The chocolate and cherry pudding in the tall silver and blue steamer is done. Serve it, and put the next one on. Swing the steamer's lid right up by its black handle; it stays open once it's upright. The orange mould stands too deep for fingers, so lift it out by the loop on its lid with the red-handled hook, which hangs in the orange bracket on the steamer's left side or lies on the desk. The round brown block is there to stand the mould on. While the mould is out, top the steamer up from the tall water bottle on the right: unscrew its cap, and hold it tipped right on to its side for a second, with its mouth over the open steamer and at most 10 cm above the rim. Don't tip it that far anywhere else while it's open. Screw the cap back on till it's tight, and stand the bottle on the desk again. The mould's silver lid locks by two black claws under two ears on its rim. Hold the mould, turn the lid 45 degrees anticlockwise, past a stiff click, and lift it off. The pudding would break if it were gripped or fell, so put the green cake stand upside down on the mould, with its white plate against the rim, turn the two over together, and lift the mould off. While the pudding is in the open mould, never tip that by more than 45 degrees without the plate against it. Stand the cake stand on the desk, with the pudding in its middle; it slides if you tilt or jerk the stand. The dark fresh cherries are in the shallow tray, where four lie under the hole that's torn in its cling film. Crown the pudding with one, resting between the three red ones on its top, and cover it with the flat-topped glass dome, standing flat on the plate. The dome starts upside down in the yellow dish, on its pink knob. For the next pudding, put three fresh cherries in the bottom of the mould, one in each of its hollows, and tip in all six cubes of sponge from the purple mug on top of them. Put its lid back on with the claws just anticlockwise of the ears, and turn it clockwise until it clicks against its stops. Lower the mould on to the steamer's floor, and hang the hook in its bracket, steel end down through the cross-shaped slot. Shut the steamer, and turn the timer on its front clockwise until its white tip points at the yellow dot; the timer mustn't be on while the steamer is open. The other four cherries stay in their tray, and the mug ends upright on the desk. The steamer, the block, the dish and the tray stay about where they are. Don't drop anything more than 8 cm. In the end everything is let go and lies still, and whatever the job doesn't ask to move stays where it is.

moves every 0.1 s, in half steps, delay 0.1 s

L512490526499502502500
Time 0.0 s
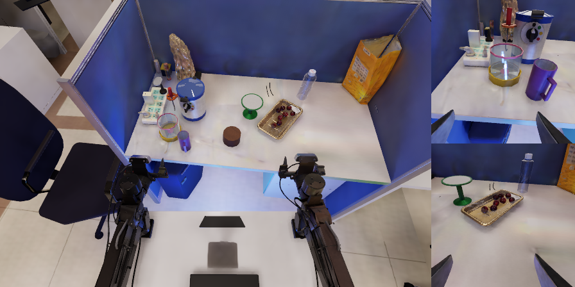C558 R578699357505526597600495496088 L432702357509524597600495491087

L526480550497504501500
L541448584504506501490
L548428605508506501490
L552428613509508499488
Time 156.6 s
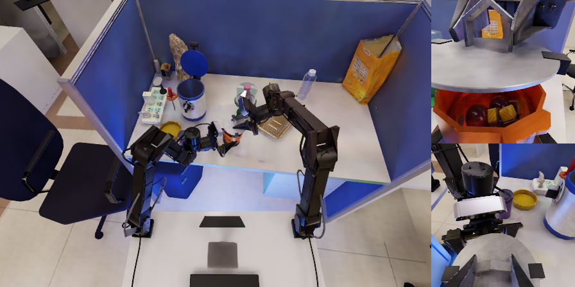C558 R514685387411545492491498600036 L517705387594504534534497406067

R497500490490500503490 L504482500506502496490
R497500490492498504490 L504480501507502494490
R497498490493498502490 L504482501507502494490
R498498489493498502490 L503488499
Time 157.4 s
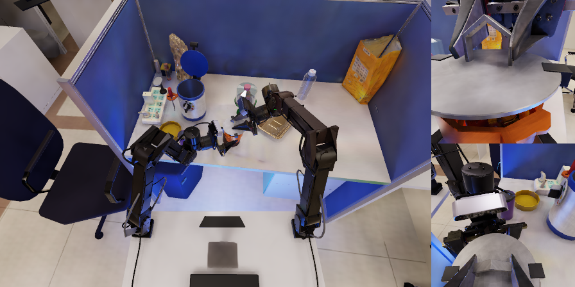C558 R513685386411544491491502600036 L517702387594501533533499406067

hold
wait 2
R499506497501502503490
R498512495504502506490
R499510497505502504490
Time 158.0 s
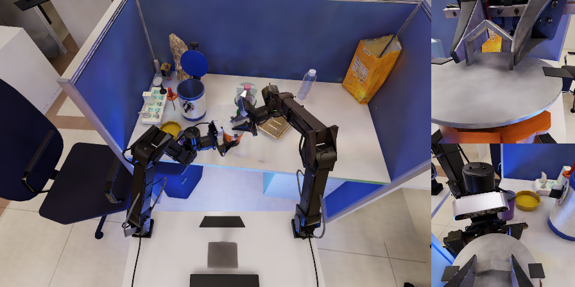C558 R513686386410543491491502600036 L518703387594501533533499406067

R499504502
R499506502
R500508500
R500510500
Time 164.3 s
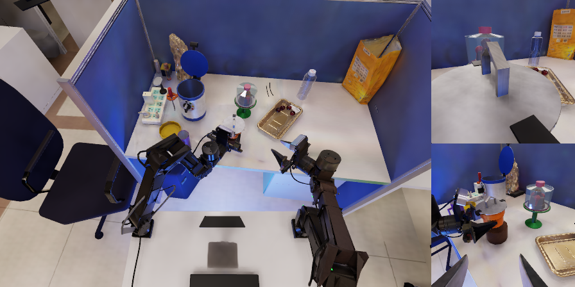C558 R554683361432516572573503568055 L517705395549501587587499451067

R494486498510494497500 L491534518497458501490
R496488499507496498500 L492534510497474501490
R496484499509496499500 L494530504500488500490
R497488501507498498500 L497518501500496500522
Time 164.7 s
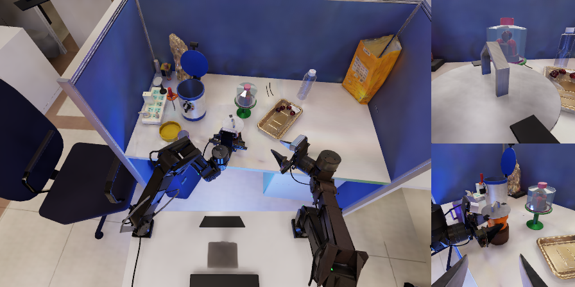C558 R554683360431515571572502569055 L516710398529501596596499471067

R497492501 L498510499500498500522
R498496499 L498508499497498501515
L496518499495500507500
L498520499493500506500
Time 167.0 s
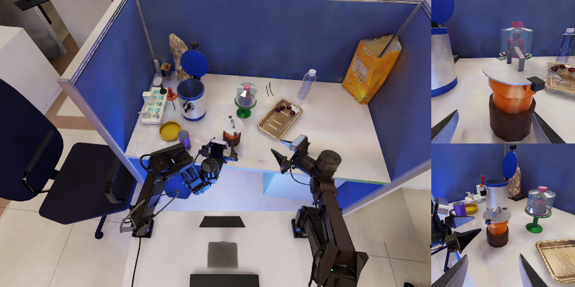C558 R554682360431514571572500570055 L502706384525504597597499475075

L384442547489492502483
L388450550488494504490
L393460558486494503486
L395464565486494503490
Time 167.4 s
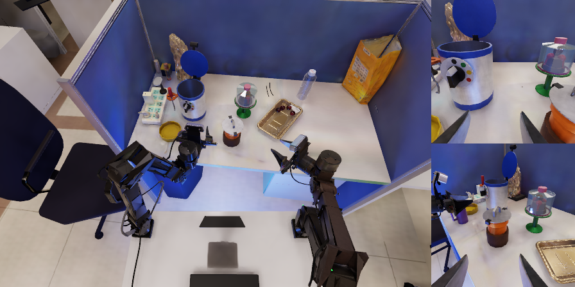C558 R554682360431514571572500570055 L475693396516510598599499484049

L400470578486494503487
L405474589486496503491
L411478595486496503495
L414480598486496503500
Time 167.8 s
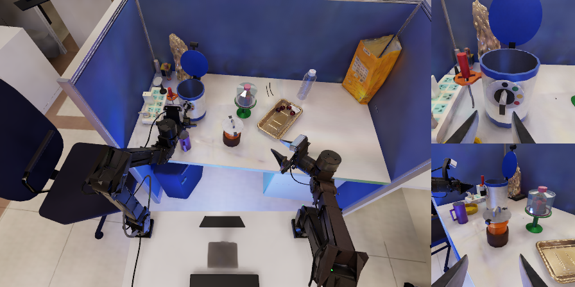C558 R554682360431514571572500570055 L456688411510517598600499490037

L435490576487498501500
L455494553490498503500
L484496526
L497496509
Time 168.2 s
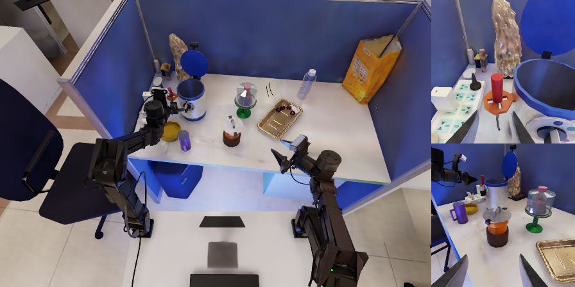C558 R554682360431514571572500570055 L443686424505524597600499495036

L506496502
L503494503
L503494503
L504492501
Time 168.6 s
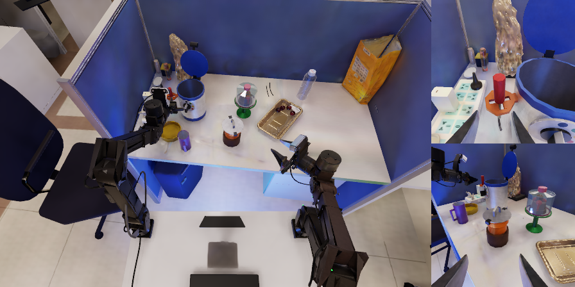C558 R554682360431514571572500570055 L443686425506525597600500494036

L502494501
L502496501
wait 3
L502508522503500499500
L504516542507500498500
L504520553507500498500
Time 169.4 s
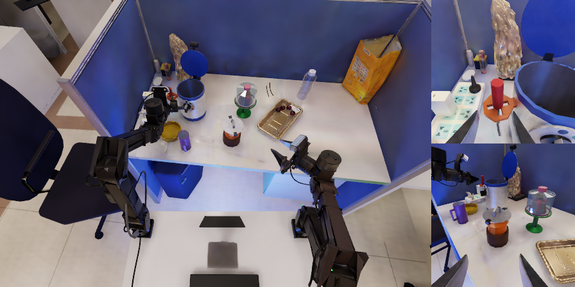C558 R554682360431514571572500570055 L444686428506524597600500494036

L501512554
L502502541
L500500523
L500500511502500501470
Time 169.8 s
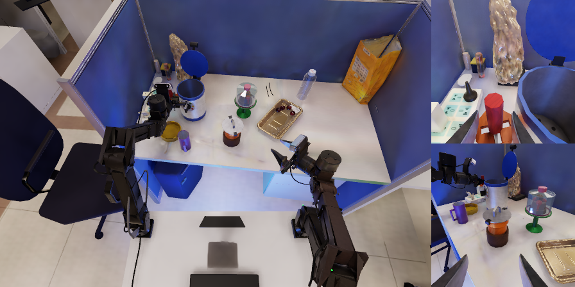C558 R554682360431514571572500570055 L445689436506522597600499494036

L499502504500498500470
L497502501500498500484
L497500501500498500491
L497502501500498500491
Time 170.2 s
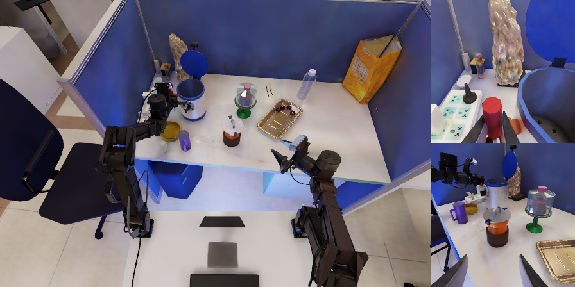C558 R554682360431514571572500570055 L445689437506521597600499494016

L497502501500498500491
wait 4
L499486502500496500490
L499472504502492501490
L499454502502492501490
L498438499
L497434497
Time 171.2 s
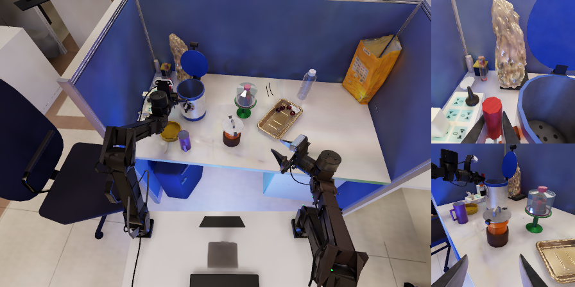C558 R554682360431514571572500570055 L445685438503522598600500497016

L499444497
L500456496
L500462496
L503466497500506500490
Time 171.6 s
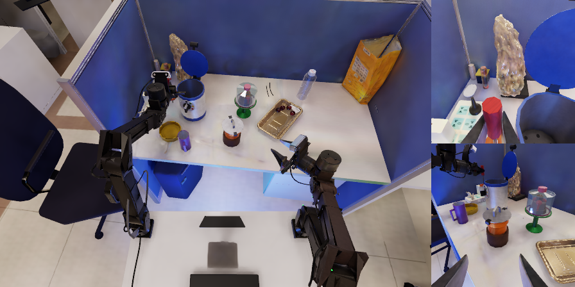C558 R554682360431514571572500570055 L445675438502521598600500498016

L507470498500514500490
L505472498501512498490
L503468497503506499490
L503460499
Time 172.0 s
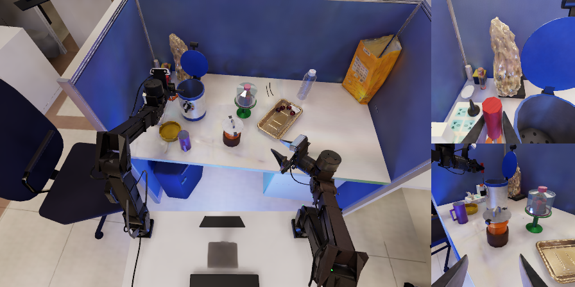C558 R554682360431514571572500570055 L445672438506523597600500494016

L501454498
L501442496
L500430496
L500430496
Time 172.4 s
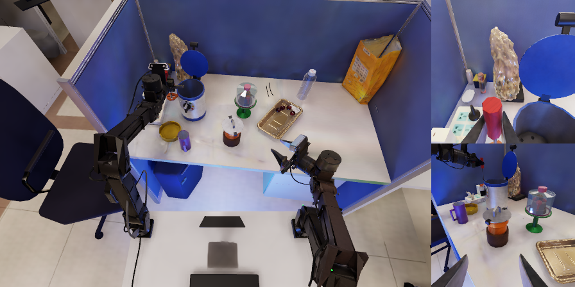C558 R554682360431514571572500570055 L445665438507522597600500493016

L502438494
L502444494
L500442494
L529462479500516500490
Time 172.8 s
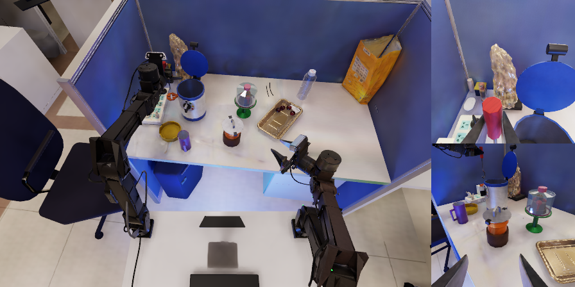C558 R554682360431514571572500570055 L445654439507522597600500493016

L561486463500530500490
L604502445500552500490
L626506436502562501490
L637500429504568501490
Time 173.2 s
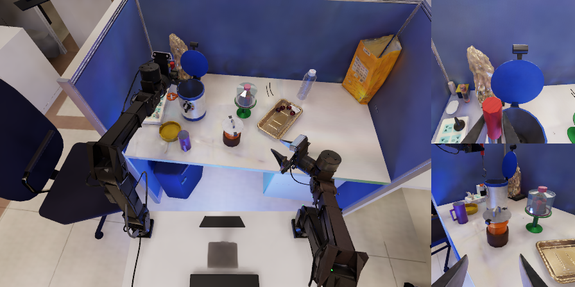C558 R554682360431514571572500570055 L458652432528523593596499472016

L636496427504568500490
L634498426504570500490
L632500425504570501490
L632504425502568501490
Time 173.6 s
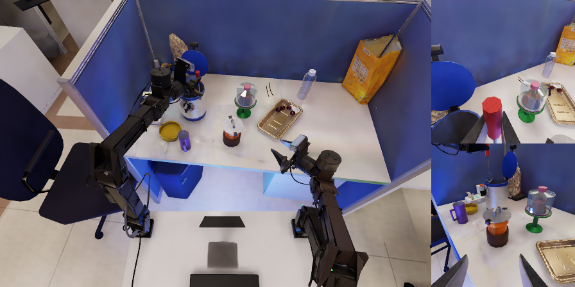C558 R554682360431514571572500570055 L485653419565521573575499434016

L633508424500568500490
L631506423500568500490
L629508422501570503490
L601506435502556501490
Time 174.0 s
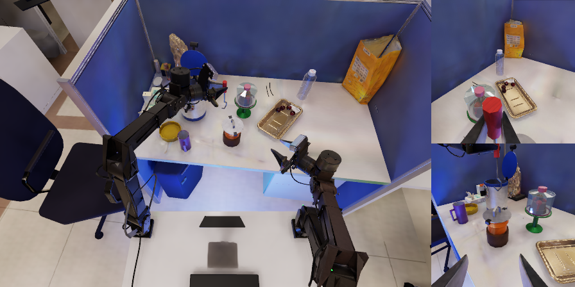C558 R554682360431514571572500570055 L511654407590521539540499408016

L570506449500542500490
L531518473500522500490
L509534486500510500490
L500548494
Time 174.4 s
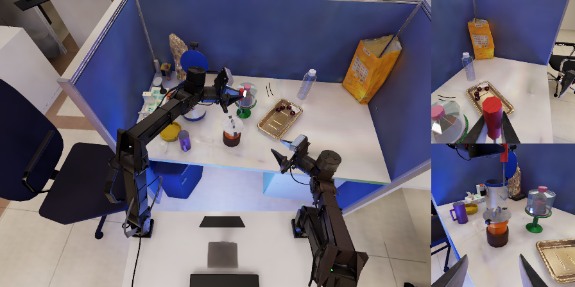C558 R554682360431514571572500570055 L523657400596521518519499402016

L501554496
L501530498
L499506497
L498492495
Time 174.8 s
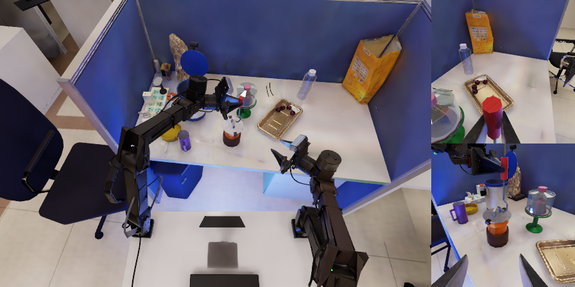C558 R554682360431514571572500570055 L523666400596522518519498402016

L498494493
L498496493
L498494493
L500494496
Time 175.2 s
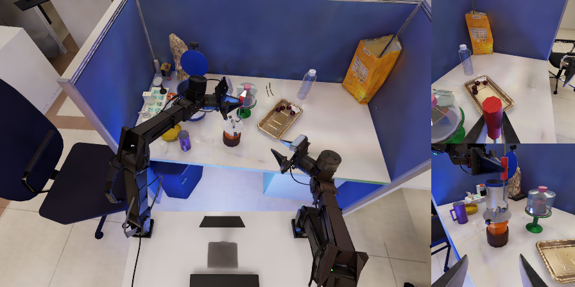C558 R554682360431514571572500570055 L523666399596522517518499402016

L499494497
L499496497
hold
hold
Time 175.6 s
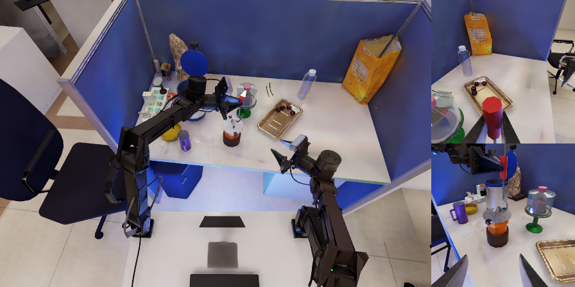C558 R554682360431514571572500570055 L523666399596521517517499401016

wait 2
L500506500500502500490
L500512500500506500490
L501518503501508498490
L501522503500508500490
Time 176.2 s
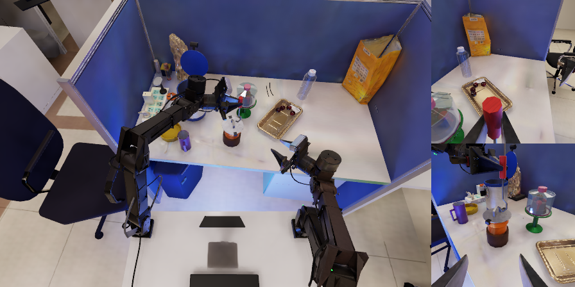C558 R554682360431514571572500570055 L523666399597520515515500401016

L494516500
L485508494
L482506491
L480498490
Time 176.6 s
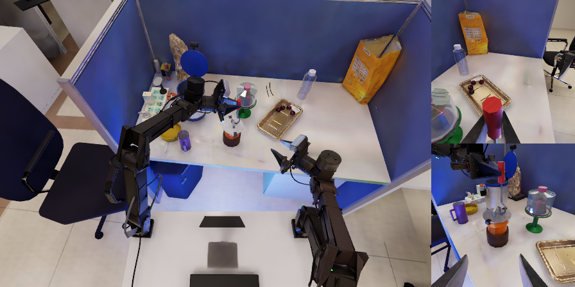C558 R554682360431514571572500570055 L521669398597520512513499401016

L480498490
L478500490
L488490493
L497478497
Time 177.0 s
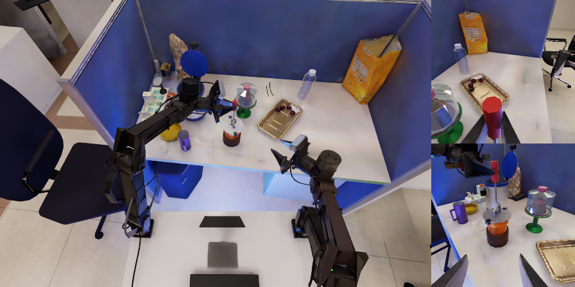C558 R554682360431514571572500570055 L517668397597520512513500401016

L501474498
L501472498
L501442498
L501408498
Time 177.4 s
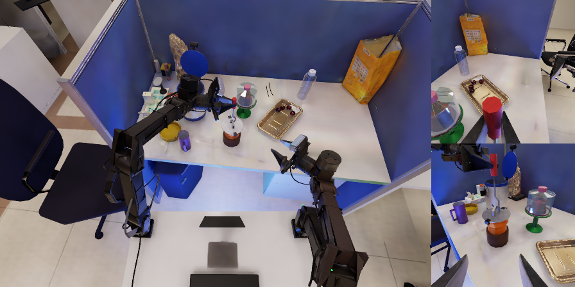C558 R554682360431514571572500570055 L517663397597521512513498401016

L487412512503490497490
L471444526501480498490
L451452550498466499490
L438438564501456498490
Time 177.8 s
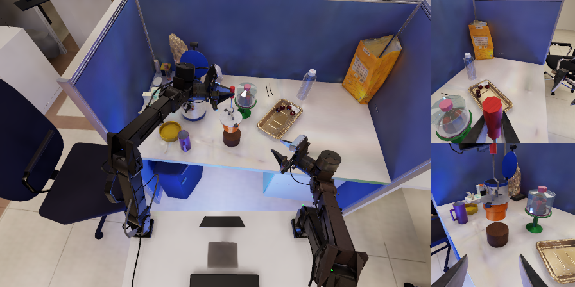C558 R554682360431514571572500570055 L513652400596521520520498402016

L433422567503452497490
L433420565506452496490
L433426565503454497490
L433430567501454496490
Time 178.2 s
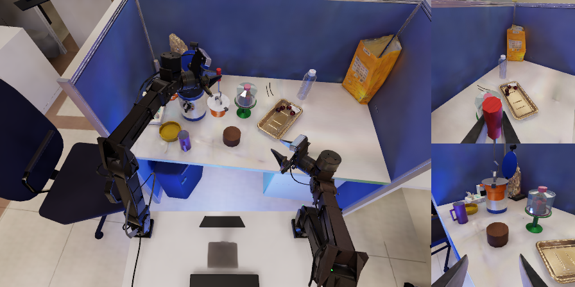C558 R554682360431514571572500570055 L499639414584522550551499414016

L430432568501452496490
L429442572501450498490
L425454575501448498490
L423458576501448498490
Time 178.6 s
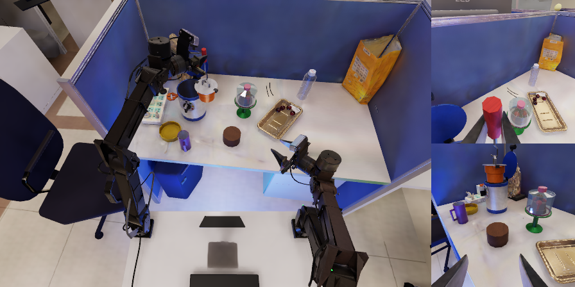C558 R554682360431514571572500570055 L487629425568521571572500431016

L422482578501446498490
L420502577501446496490
L436510562503456497490
L451500546508466496490
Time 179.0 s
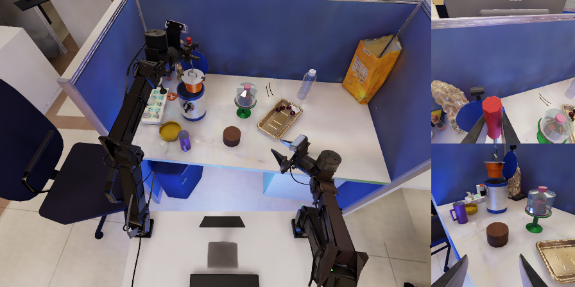C558 R554682360431514571572500570055 L471631440539525589592500460016

L476510525510482497490
L489532513508492496490
L496546505508496496490
L497532503513496494490
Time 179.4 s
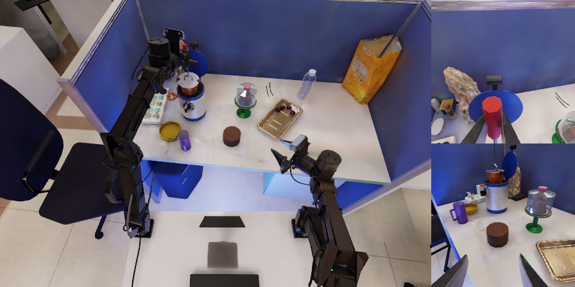C558 R554682360431514571572500570055 L469641442533527591594500466016

L497494503515496495490
L494466504515496495490
L495456502515496495490
L495462502512496496490
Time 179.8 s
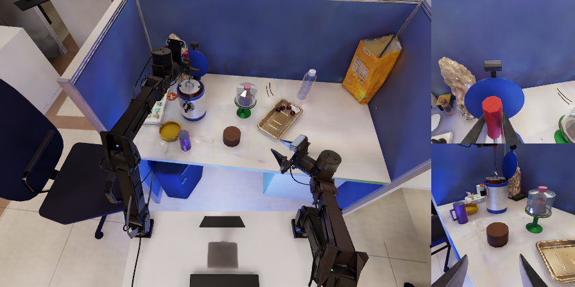C558 R554682360431514571572500570055 L469647442532526591594500466016

L495468502510498495490
L495470502510498497490
L496474500508498496490
L498482499
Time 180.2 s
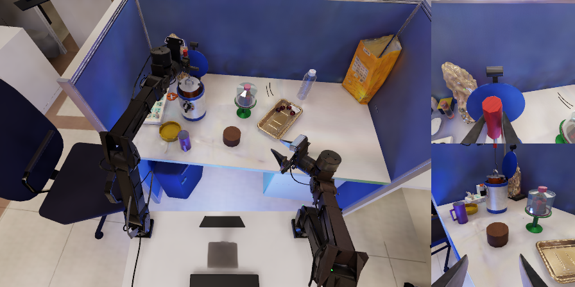C558 R554682360431514571572500570055 L468645442532523592594500467016

L500488500
L500494500
hold
hold
